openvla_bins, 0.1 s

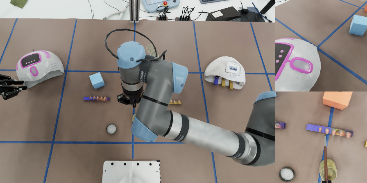R -16 57 660, 1 51 86, 99 -15 7, 5. L -549 -29 711, 45 -8 89, 64 73 -26, 35. Camera 796, 2 -35 -94

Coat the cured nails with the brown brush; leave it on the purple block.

129 129 134 128 128 128 1 128 128 128 128 128 128 100
